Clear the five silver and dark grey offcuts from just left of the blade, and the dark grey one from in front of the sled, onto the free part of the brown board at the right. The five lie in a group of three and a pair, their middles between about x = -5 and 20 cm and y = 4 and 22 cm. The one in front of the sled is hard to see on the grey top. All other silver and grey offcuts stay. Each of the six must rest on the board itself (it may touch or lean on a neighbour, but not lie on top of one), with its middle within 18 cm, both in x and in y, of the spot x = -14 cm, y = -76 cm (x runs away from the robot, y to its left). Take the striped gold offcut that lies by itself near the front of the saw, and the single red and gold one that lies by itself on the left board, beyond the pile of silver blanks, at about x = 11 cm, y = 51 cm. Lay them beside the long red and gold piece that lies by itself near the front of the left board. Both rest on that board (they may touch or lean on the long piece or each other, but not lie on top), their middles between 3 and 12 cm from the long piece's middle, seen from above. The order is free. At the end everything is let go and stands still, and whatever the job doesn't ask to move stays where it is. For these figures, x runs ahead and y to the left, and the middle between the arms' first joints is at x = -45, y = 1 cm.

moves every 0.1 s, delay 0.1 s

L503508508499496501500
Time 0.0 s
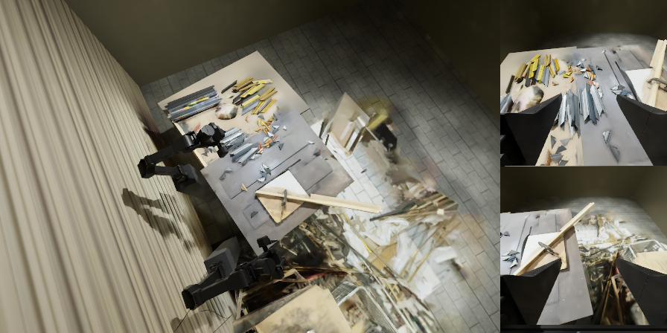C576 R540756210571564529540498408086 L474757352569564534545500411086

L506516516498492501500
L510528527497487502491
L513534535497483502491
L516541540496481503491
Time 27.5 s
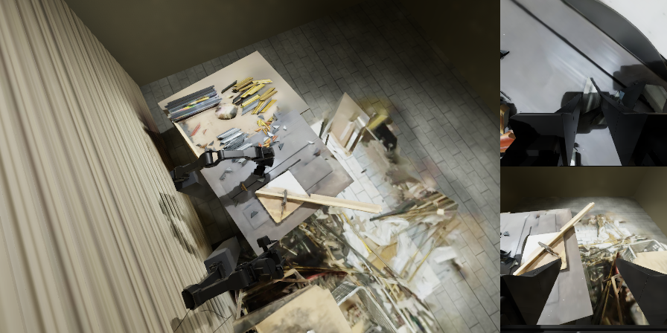C576 R540756210571564529540498408086 L527824331532594491472501404027

L498479500
L500484499
L500494499
L500498499
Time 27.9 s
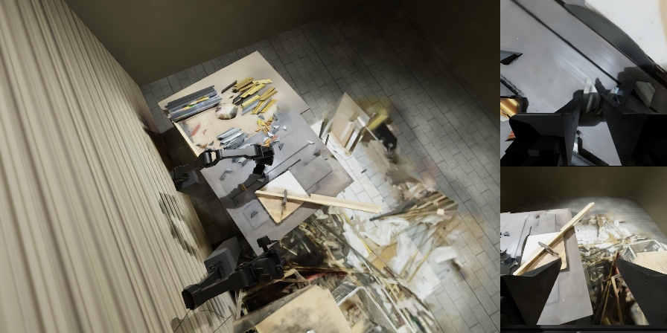C576 R540756210571564529540498408086 L526818331532594492472501404027

L500498499
hold
L501497499
L501497499
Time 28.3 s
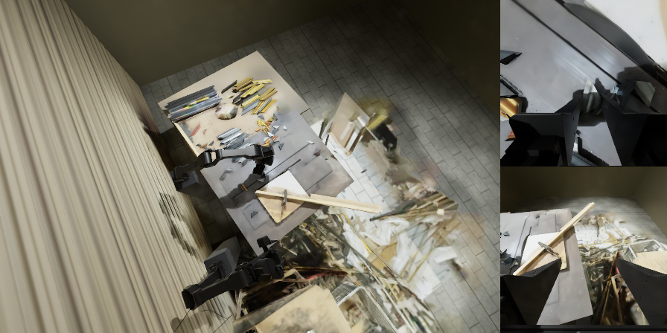C576 R540756210571564529540498408086 L526818331533594492472501404027

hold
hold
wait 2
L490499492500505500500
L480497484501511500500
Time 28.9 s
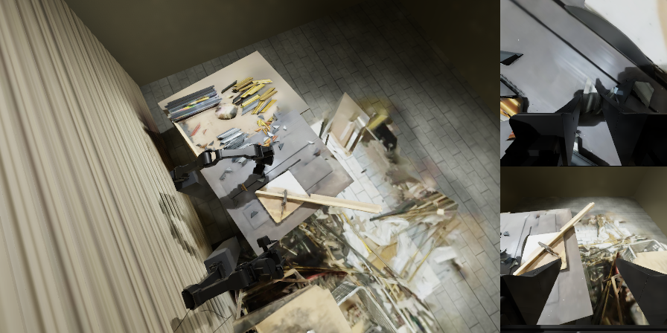C576 R540756210571564529540498408086 L525818330532594491470501405027

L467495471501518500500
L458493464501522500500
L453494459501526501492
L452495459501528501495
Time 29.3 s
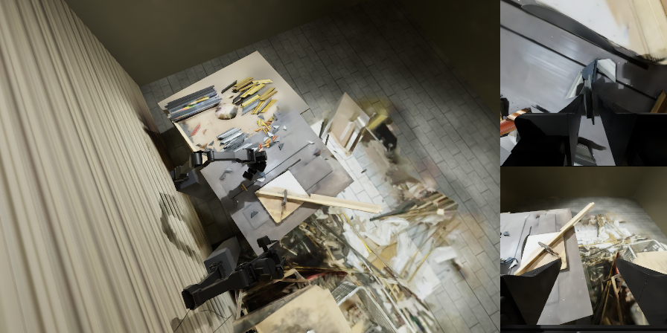C576 R540756210571564529540498408086 L509815317528594483444502417016

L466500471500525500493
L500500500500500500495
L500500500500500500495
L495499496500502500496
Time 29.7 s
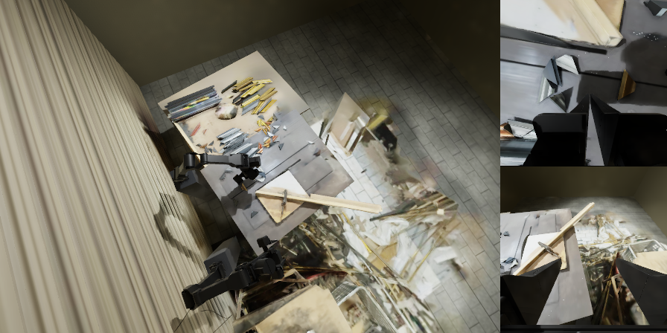C576 R540756210571564529540498408086 L503814313526595480434502425004

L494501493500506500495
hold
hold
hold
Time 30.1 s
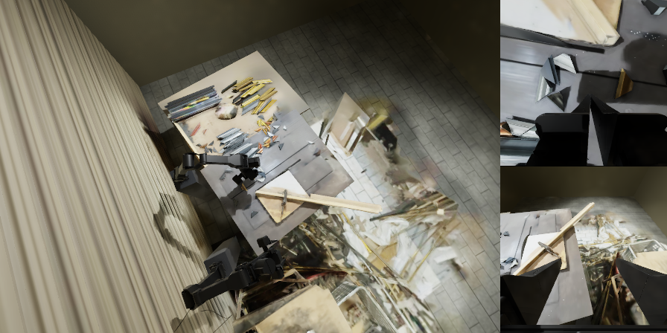C576 R540756210571564529540498408086 L501814310524594478429502430000

L500500500500500500506
L502496506501495501514
L505492510502491503508
L508491517503486505514
L508493521504484506507
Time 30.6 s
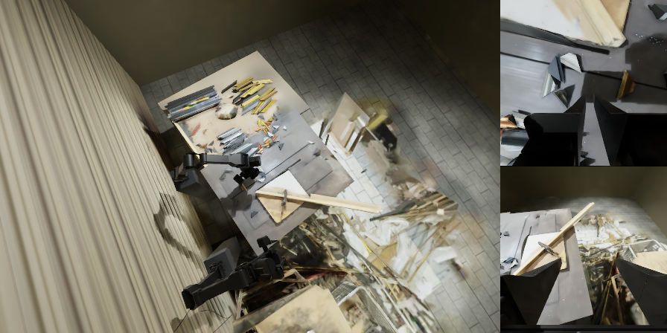C576 R540756210571564529540498408086 L503812314523596483436501423010

L510497523504483506518
L510500523504483506508
L508500518502487504511
L506501513502491503505
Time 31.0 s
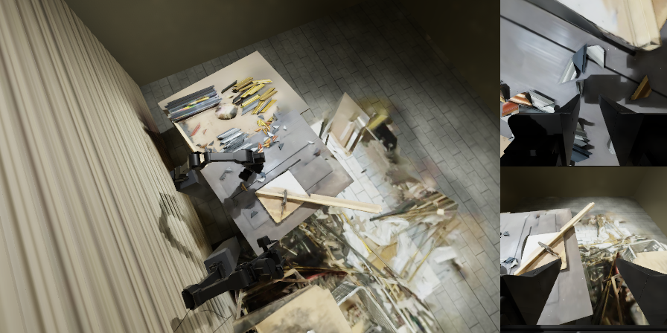C576 R540756210571564529540498408086 L507811322519598492455501410029

L503501506501496502500
L501501503
hold
hold
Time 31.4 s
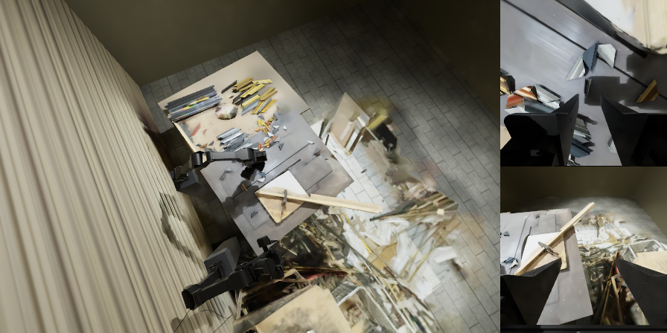C576 R540756210571564529540498408086 L507811324517598494458502409032

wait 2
L502509499
L503517499
L503520499
L503519499500499500500
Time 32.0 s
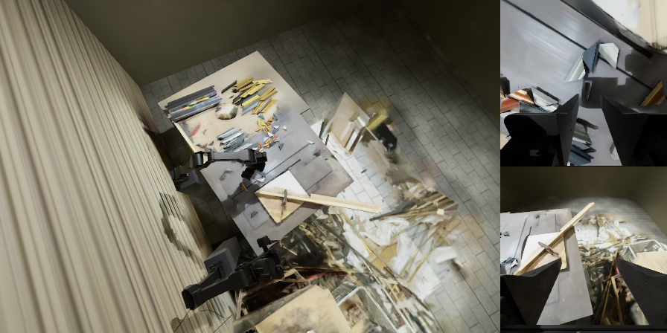C576 R540756210571564529540498408086 L508816323517598494458502409032

L503516499
L503515498
L502513499
L502513499
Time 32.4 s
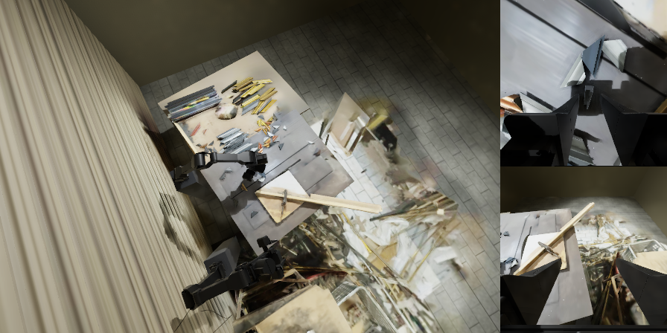C576 R540756210571564529540498408086 L509822323517598494459502409032

L501508500
L500502501
L500500500500500500495
L500500501500500500495
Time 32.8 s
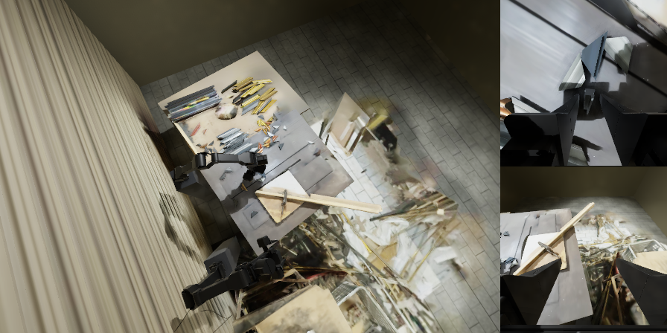C576 R540756210571564529540498408086 L510824323517598494459502409031

L500500501500500500492
L500500500500500500492
L500500500500499500492
L500500500500500500494
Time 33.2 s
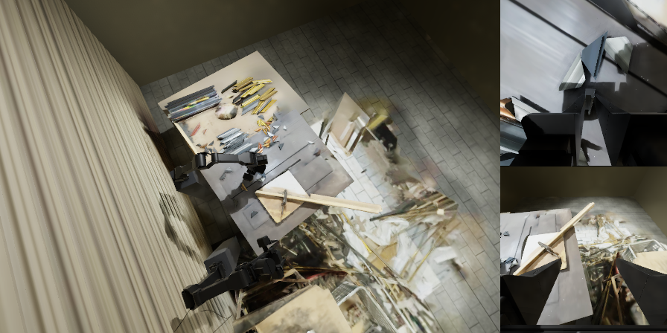C576 R540756210571564529540498408086 L510824323517598494459502409016

L499500501500500500493
L500500500500500500495
L500500500500500500495
L501500499500500500495
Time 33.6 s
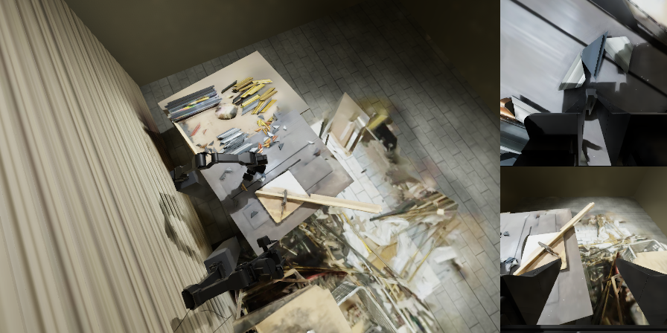C576 R540756210571564529540498408086 L510824323517598494459502409010

L500500500500500500495
L500500500500500500495
L499500500500500500495
L499495500500500500506
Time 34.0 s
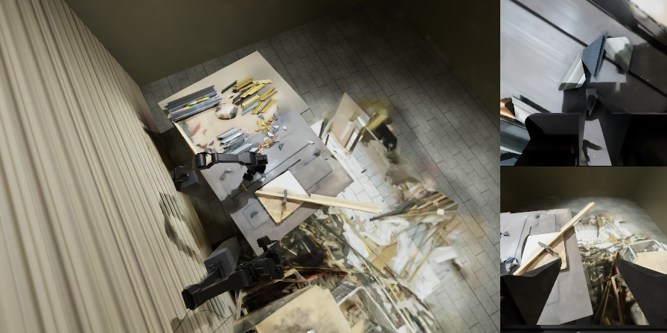C576 R540756210571564529540498408086 L510824323517598494459502409010

L499490500
L499484501
L499480501
L499487500
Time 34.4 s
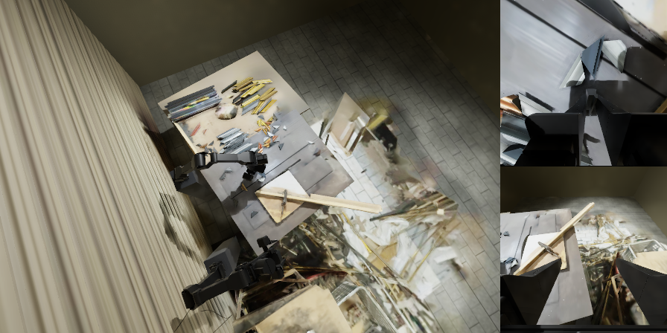C576 R540756210571564529540498408086 L509819323517598494459501409010

L500495500
hold
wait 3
L490498492500505500500
L480498483500511500500
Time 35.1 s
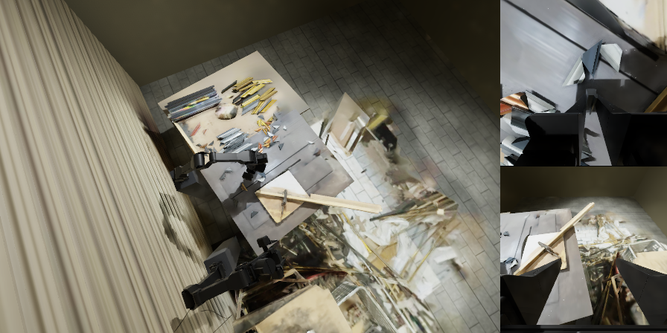C576 R540756210571564529540498408086 L508817322517598494458502409010

L466496470501520500500
L458494462501526500500
L452493457500529500500
L450494456500529501500
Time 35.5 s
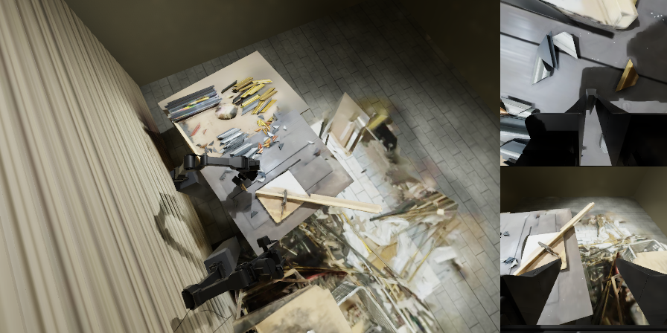C576 R540756210571564529540498408086 L492815308514598489430502428010

L451496458500530500500
L453496459501531500500
L467502470501527500500
L480507482501522500500
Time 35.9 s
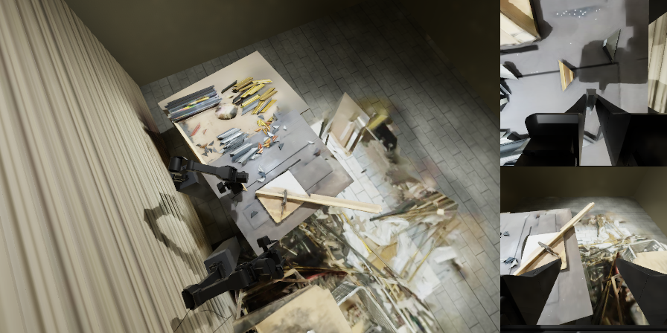C576 R540756210571564529540498408086 L474814293508599485407502463010

L491514491500512500500
L496518494500505500500
L499520497
L500520498
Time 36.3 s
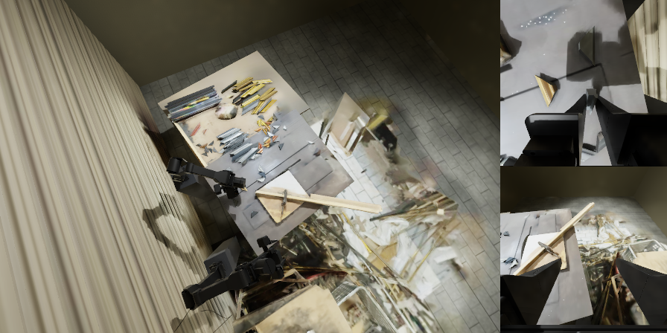C576 R540756210571564529540498408086 L472820291506599484404502473010

L500512499
L500504500
L500500500500500500521
L500500500500500500521
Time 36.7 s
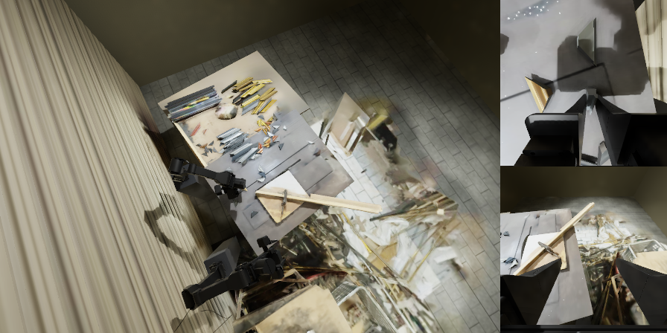C576 R540756210571564529540498408086 L472823290506599484404502473018

L500500500500500500512
hold
hold
hold
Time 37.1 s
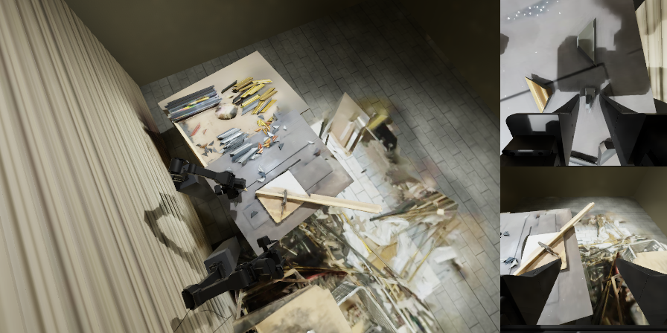C576 R540756210571564529540498408086 L472823290506599484404502473030

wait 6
L499488502
L498477504
L499467506
L497464507
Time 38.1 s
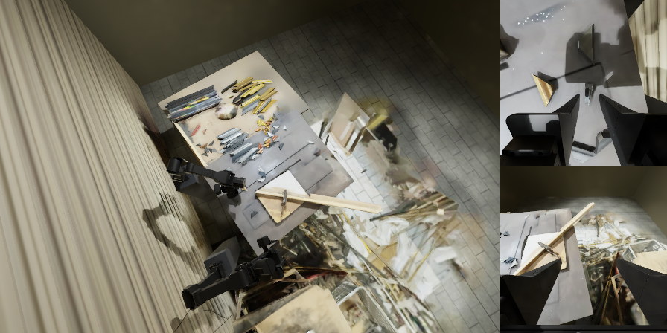C576 R540756210571564529540498408086 L472816292506599485404501473030

L509468513499497499500
L519474519498494499500
L535486531497490499505
L545496537496488498505
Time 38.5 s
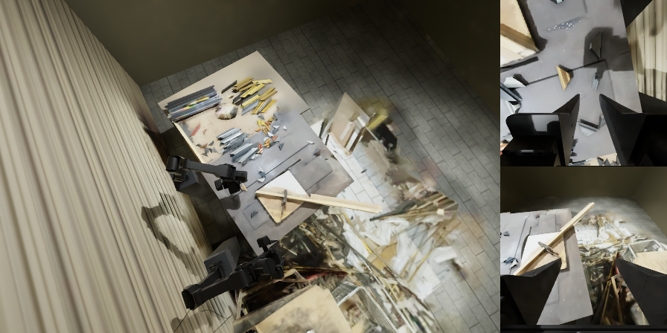C576 R540756210571564529540498408086 L479805299508598483406502466031

L550501542496487497506
L550501541496488498500
L550501541496490498505
L550501541497491498500
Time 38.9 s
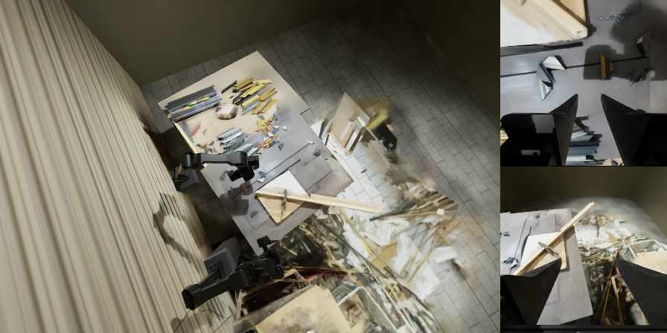C576 R540756210571564529540498408086 L499806316514597479413502450037

L545505536497493497505
L541508532496495497500
L527514517497498498500
L515517505
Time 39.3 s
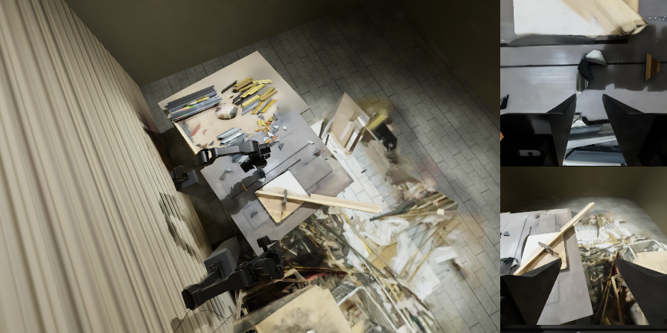C576 R540756210571564529540498408086 L514810328518595476418502443041

L506512499
L502504499
hold
hold
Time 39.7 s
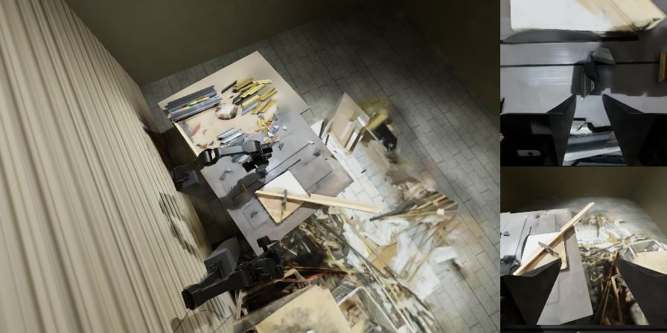C576 R540756210571564529540498408086 L516813328519595476417502444041

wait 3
L502508498
L504515495499500499500
L504517495
L503516496
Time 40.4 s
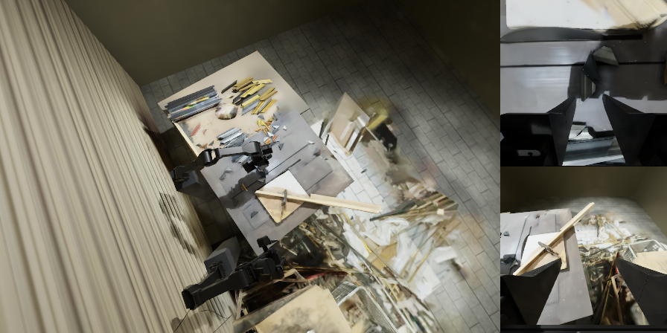C576 R540756210571564529540498408086 L517818327520595476417503444041

L503514496
L503514496
L502513497
L503512497
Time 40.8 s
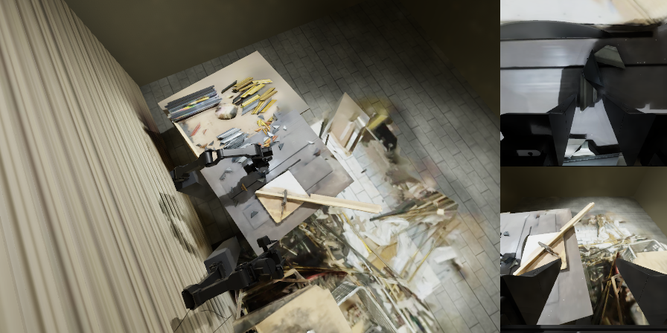C576 R540756210571564529540498408086 L518823325520595475417503444041

L501508499
L500503500
L500502500500500500495
L500502500500500500495
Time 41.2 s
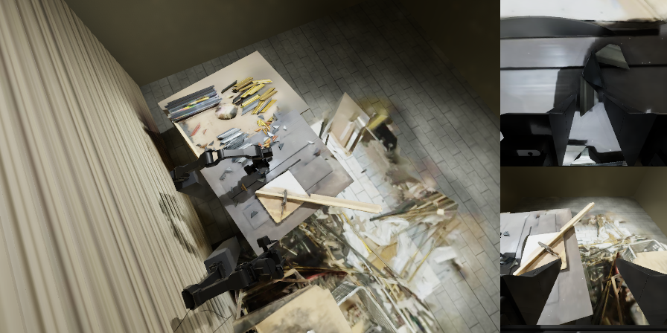C576 R540756210571564529540498408086 L518824325520595476417503444040

L500502500500500500492
L500502500501500500492
L500502500500500501492
L500503500500500501492
